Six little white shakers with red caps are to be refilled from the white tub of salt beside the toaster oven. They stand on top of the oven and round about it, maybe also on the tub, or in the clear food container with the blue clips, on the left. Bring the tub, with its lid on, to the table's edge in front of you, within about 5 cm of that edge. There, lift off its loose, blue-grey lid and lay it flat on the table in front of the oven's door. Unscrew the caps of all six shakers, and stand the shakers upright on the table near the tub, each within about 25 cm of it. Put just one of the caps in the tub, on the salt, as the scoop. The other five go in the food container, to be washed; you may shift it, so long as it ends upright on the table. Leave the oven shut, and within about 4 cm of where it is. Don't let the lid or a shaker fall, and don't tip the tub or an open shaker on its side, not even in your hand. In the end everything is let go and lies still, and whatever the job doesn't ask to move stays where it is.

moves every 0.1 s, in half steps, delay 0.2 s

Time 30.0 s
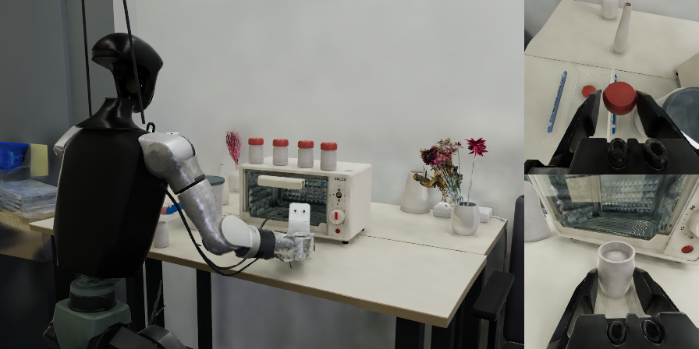C510 R521597558504521598600502496041e483573491 L438572628531569565593493463042e393556576

R505502496 L432598523479466513490
R505504496 L459586523490480509490
R503502497 L477576522496490508490
R503502497 L491550513
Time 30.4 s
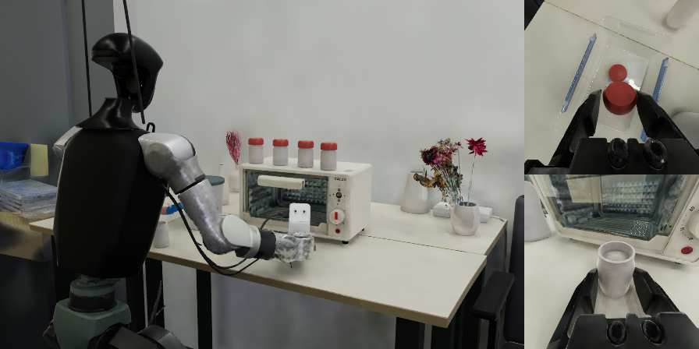C510 R521597558503521598600502496041e483573491 L423590631508582557599498490042e392559574

R503502497 L492534509
R503502497 L497512505
R503502497 L496508501
R501502497
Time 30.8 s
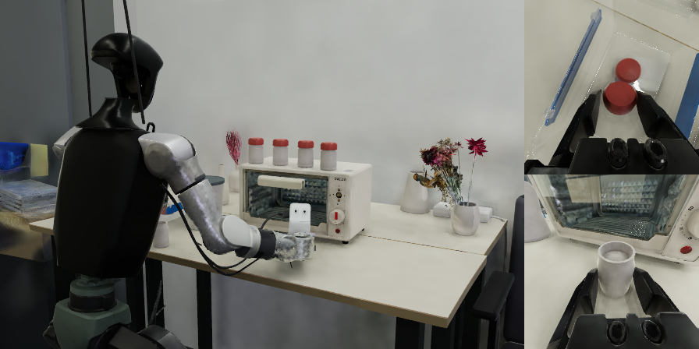C510 R521597558504521598600502496041e483573491 L422597633506582557600499492042e393560574

hold
hold
hold
hold
hold
